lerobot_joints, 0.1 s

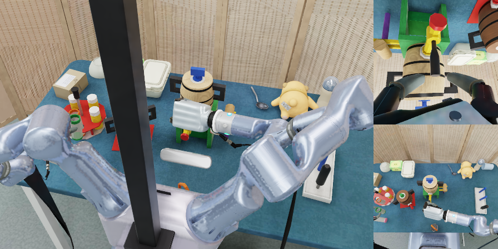R joints 58 -65 19 -115 -99 34 -66, 334 20 250, 74 19 -65, -22 98 4, 29, tips 3 73 131, 5 126 138, -7 87 84, -25 86 81, -44 91 80. L joints 27 -76 -42 -108 -97 -45 162, 298 399 163, 55 -68 -48, 79 62 1, 37, tips 0 65 136, 1 125 145, 11 83 87, 29 84 82, 48 90 80. Camera -438 -171 1050, 67 17 -72, 24 -97 0
{"right_j1.pos": 57.7, "right_j2.pos": -65.5, "right_j3.pos": 19.0, "right_j4.pos": -115.0, "right_j5.pos": -99.1, "right_j6.pos": 33.7, "right_j7.pos": -66.3, "right_grip.pos": 30, "right_thumb_x.pos": 2.8, "right_thumb_y.pos": 73.2, "right_thumb_z.pos": 131.3, "right_index_x.pos": 5.2, "right_index_y.pos": 125.7, "right_index_z.pos": 138.5, "right_middle_x.pos": -6.9, "right_middle_y.pos": 86.8, "right_middle_z.pos": 83.7, "right_ring_x.pos": -25.1, "right_ring_y.pos": 86.3, "right_ring_z.pos": 80.8, "right_little_x.pos": -44.3, "right_little_y.pos": 91.0, "right_little_z.pos": 80.1, "left_j1.pos": 27.5, "left_j2.pos": -75.7, "left_j3.pos": -41.6, "left_j4.pos": -107.9, "left_j5.pos": -97.3, "left_j6.pos": -45.3, "left_j7.pos": 162.3, "left_grip.pos": 37, "left_thumb_x.pos": -0.4, "left_thumb_y.pos": 65.3, "left_thumb_z.pos": 136.4, "left_index_x.pos": 0.9, "left_index_y.pos": 124.7, "left_index_z.pos": 144.6, "left_middle_x.pos": 11.1, "left_middle_y.pos": 82.6, "left_middle_z.pos": 86.9, "left_ring_x.pos": 29.0, "left_ring_y.pos": 83.6, "left_ring_z.pos": 82.3, "left_little_x.pos": 47.8, "left_little_y.pos": 89.6, "left_little_z.pos": 80.0}

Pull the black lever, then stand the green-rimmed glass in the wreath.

{"right_j1.pos": 57.7, "right_j2.pos": -65.5, "right_j3.pos": 19.0, "right_j4.pos": -115.0, "right_j5.pos": -99.1, "right_j6.pos": 33.7, "right_j7.pos": -66.3, "right_grip.pos": 37, "right_thumb_x.pos": 2.8, "right_thumb_y.pos": 73.8, "right_thumb_z.pos": 131.2, "right_index_x.pos": 5.2, "right_index_y.pos": 125.0, "right_index_z.pos": 138.3, "right_middle_x.pos": -6.9, "right_middle_y.pos": 86.8, "right_middle_z.pos": 83.7, "right_ring_x.pos": -25.1, "right_ring_y.pos": 86.3, "right_ring_z.pos": 80.8, "right_little_x.pos": -44.3, "right_little_y.pos": 91.0, "right_little_z.pos": 80.1, "left_j1.pos": 26.7, "left_j2.pos": -75.4, "left_j3.pos": -45.7, "left_j4.pos": -103.9, "left_j5.pos": -98.4, "left_j6.pos": -42.5, "left_j7.pos": 158.6, "left_grip.pos": 21, "left_thumb_x.pos": -0.4, "left_thumb_y.pos": 64.9, "left_thumb_z.pos": 136.4, "left_index_x.pos": 0.9, "left_index_y.pos": 124.3, "left_index_z.pos": 144.5, "left_middle_x.pos": 11.1, "left_middle_y.pos": 82.6, "left_middle_z.pos": 86.9, "left_ring_x.pos": 29.0, "left_ring_y.pos": 83.6, "left_ring_z.pos": 82.3, "left_little_x.pos": 47.8, "left_little_y.pos": 89.5, "left_little_z.pos": 80.0}
